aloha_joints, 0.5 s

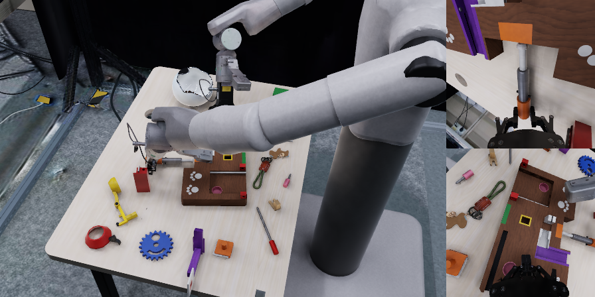R joints 50 31 -83 -63 4 -17 52, 395 -80 66, -11 57 -81, 85 47 22, 0. L joints -62 10 110 -32 33 -22 -10, 580 58 26, 38 -40 -83, -20 84 -50, 22. Camera 167 853 984, 17 -67 -72, -97 -24 0
[-1.085, 0.175, 1.924, -0.560, 0.583, -0.390, -0.179, 0.31, 0.878, 0.548, -1.445, -1.103, 0.073, -0.295, 0.905, 0.00]

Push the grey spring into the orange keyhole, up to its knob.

[-1.085, 0.175, 1.924, -0.560, 0.583, -0.390, -0.179, 0.00, 0.904, 0.453, -1.466, -0.976, 0.040, -0.401, 0.926, 0.01]
